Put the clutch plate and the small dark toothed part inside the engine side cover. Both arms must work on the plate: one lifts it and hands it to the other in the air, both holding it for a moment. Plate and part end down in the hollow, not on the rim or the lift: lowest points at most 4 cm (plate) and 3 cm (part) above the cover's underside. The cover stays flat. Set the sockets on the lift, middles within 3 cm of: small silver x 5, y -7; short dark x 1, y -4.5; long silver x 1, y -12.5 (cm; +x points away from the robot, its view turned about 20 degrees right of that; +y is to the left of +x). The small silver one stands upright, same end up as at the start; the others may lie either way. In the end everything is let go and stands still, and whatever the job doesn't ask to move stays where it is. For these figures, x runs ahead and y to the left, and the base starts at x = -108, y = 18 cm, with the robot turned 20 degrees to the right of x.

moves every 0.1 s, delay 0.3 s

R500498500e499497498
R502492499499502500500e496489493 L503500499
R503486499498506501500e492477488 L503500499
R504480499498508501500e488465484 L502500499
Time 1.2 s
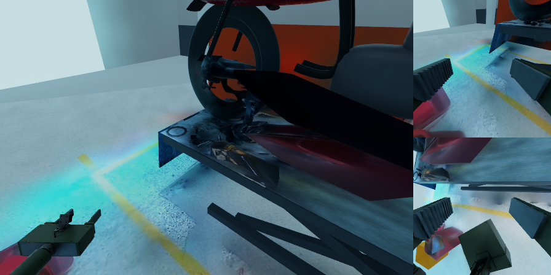C531 R616579285496582557581537453086e687547207 L399641357499533594600501500086e397656214 E500532

R503474500497509501500e482455482 L502500499
R500468504496511501500e476442485 L502501499
R496464509496511499500e469431492
R490461514496510498500e462424501
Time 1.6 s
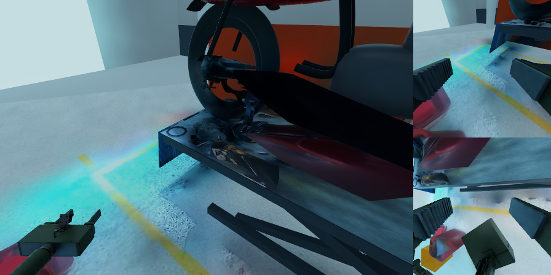C531 R617571285500584554574537443086e682534203 L399641357499533594600501500086e397656214 E500532

R481461521496509497500e454420513
R470464530495508496500e446417527
R457470537494505495500e438418543
R444480543494502495500e432427557
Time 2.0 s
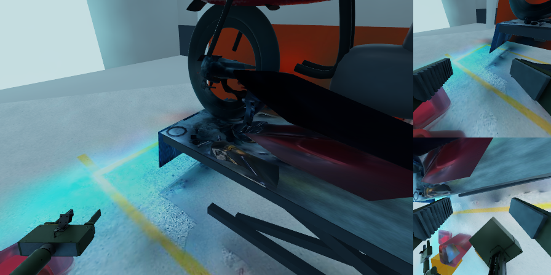C531 R613555291509587549563533430086e666505204 L399641357499533594600501500086e397656214 E500532

R431493546494500495500e427438569
R419507546492497496500e423452579
R409523542490494497500e420467586
R403538532489492499500e421484586
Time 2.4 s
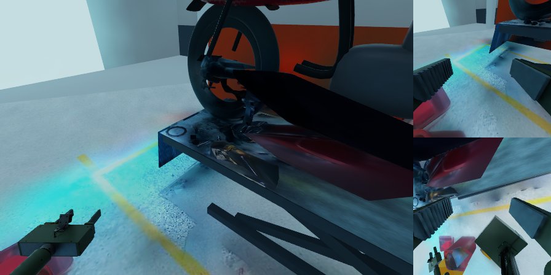C531 R590545309517589542560524424086e639476225 L399641357499533594600501500086e397656214 E500532

R398550520488491501500e422499584
R399557507487491502500e424512578
R403560493487491503500e429522570
R410560481486492504500e436529560
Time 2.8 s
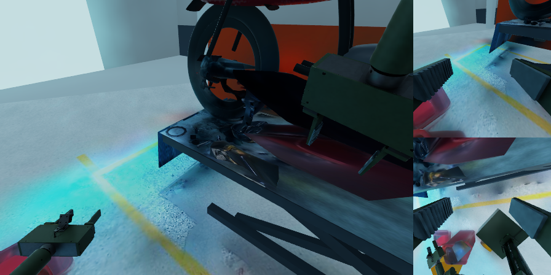C531 R549559323514595529567512427086e606466258 L399641357499533594600501500086e397656214 E500532

R419555472486493505500e443533550
R432547469488494504500e452532538
R446537469490495503500e461528528
R461526474492496503500e473522519
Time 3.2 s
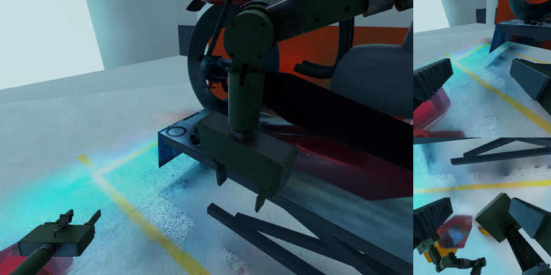C531 R510583317506599511574503433086e579475284 L399641357499533594600501500086e397656214 E500532

R478514484495497502500e485513510
R491506493e493505503
R496501497
R498500498
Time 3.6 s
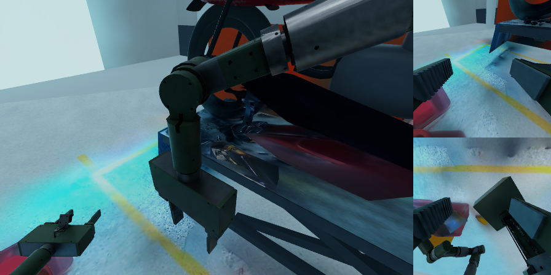C531 R494594308502600500577499436086e566484293 L399641357499533594600501500086e397656214 E500532

R498500499
R498500498
R498500498
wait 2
L499500500e498500500
L495503498499500499500e493499498
L491506496498500498500e487497495
L486508494498500498500e480495493
L482509493497500498500e474493491
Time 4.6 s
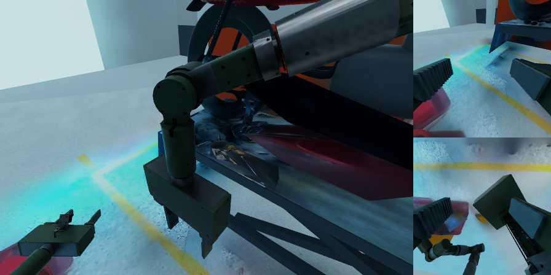C531 R493595307501600500577499436086e565485294 L399642357500534594600500500086e395655213 E500532

L478509491496500497500e469490491
L474508490496501496500e464487489
L472507489496501496500e459483489
L471504489495500495500e455480489
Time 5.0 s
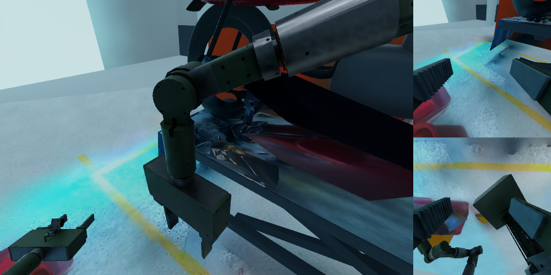C531 R493595307501600500577499436086e565485294 L392645354501538593600496500086e385652210 E500532

L470500489495500494500e453476491
L470494490495500494500e452472492
L472490492495501494500e450467495
L477485494496502494500e450463497
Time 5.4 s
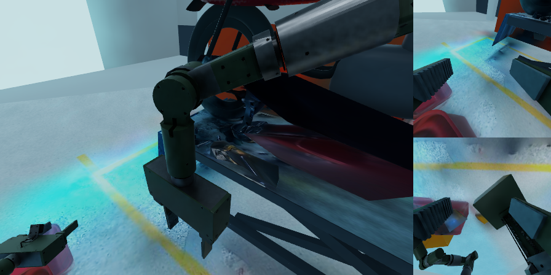C531 R493595307501600500577499436086e565485294 L379647349505544590599487501086e367643205 E500532

L481479495496502493500e450459500
L487475497495502492500e452455504
L494471499495503492500e454452509
L502467501496504492500e457450513
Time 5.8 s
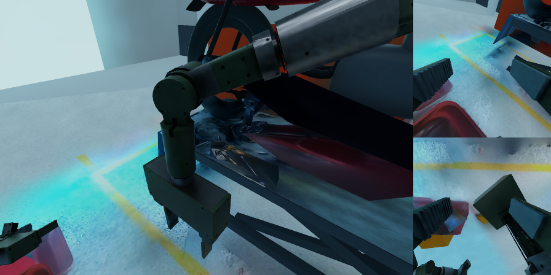C531 R493595307501600500577499436086e565485294 L368641346511548587597476501086e346628204 E500532

L511466502495505491500e461449517
L519465503494506491500e464448523
L528466502494507490500e468448526
L536467501493508490500e473449530
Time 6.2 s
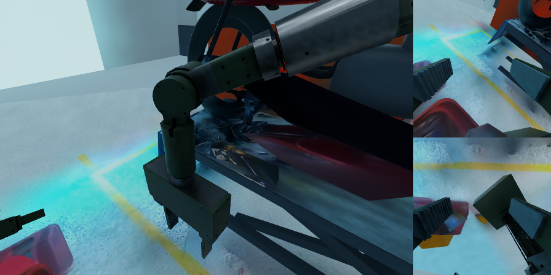C531 R493595307501600500577499436086e565485294 L369626346523552582593463498086e328608209 E500532

L543468499492508490500e478451534
L550470496491509490500e482453537
L554474492490510490500e487456538
L556477488490510491500e492460538
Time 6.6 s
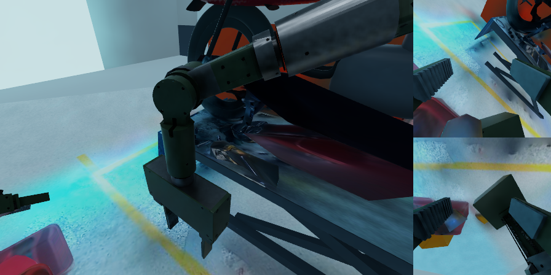C531 R493595307501600500577499436086e565485294 L383611347540554574585447493086e316586221 E500532

L556480484489509491500e496463539
L556482480488510491500e499467539
L555486477488510492500e502471539
L552488475488509493500e504474537
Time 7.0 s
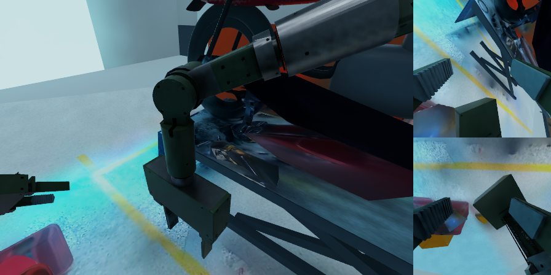C531 R493595307501600500577499436086e565485294 L407600342558557559574434491086e311569237 E500532

L546488474489508495500e506478534
L541490474490508495500e507482531
L535493476491507496500e507486527
L529494479492506497500e507489524
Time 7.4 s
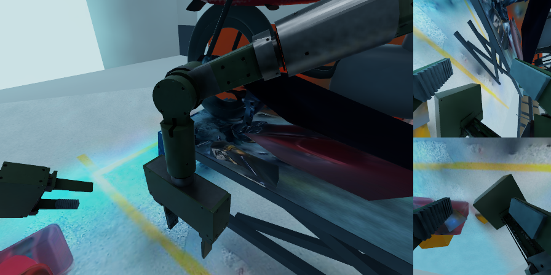C531 R493595307501600500577499436086e565485294 L430594332571558540565424494086e312558252 E500532

L523495482493505497500e506491518
L516497486495503498500e504494513
L509498492497502499500e503497508
L503499497e501499504
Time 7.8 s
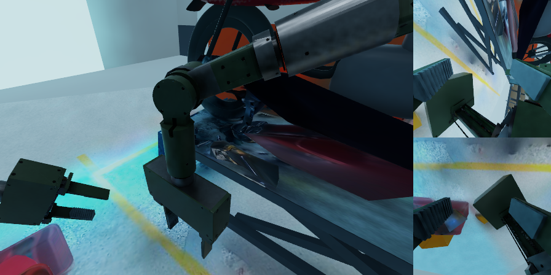C531 R493595307501600500577499436086e565485294 L443591323577558525560420498086e314552261 E500532

hold
hold
hold
hold
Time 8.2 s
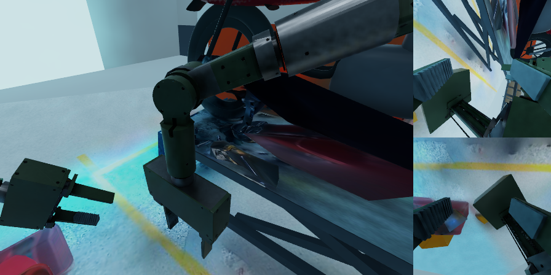C531 R493595307501600500577499436086e565485294 L445590320579557523559419499086e315551265 E500532

B505500495
B510501491
B515501487
B518502486
B519502485
B519503485
B518503485
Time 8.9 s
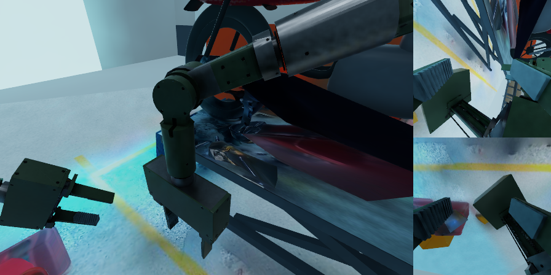C531 R493595308501600500577499436086e565485295 L446590322579557522559419499086e315551266 E500532

B518503485
B518503484
B518503484
B519503484
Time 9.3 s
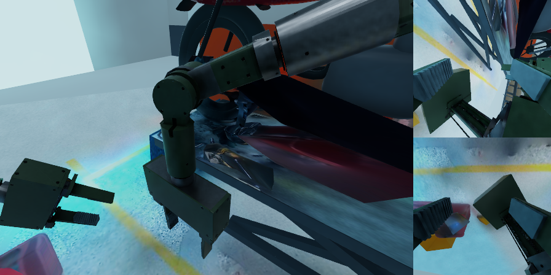C532 R493596309501600500577499437086e565486296 L446592323579557523559419499086e316553266 E500532

B519503485
B519503485
B519503485
B518504484
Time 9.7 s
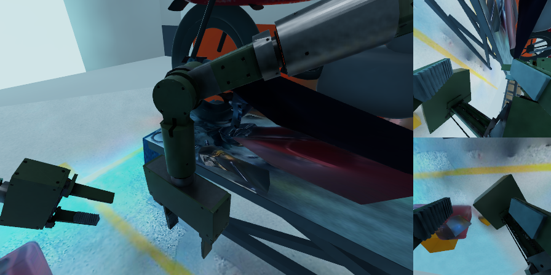C532 R488596313501600500577499436086e560486299 L441592327579557522559419499086e310553272 E500532

B518504484
B518504484
B518503485
B519503485
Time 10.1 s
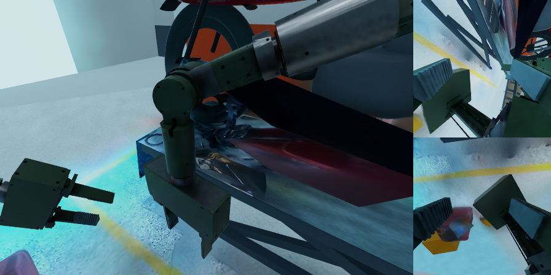C533 R492597308501600500576499435086e564487294 L445593322579557521559419498086e314553268 E500532

B519503485
B519503485
B519503485
B518503484
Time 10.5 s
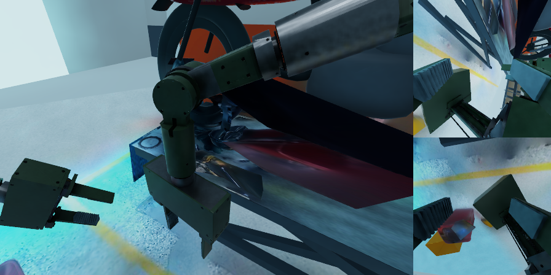C532 R490593308501600500576499435086e562484294 L442589323579557521559419498086e311550268 E500532

B518503484
B518502484
B518502485
B519502485
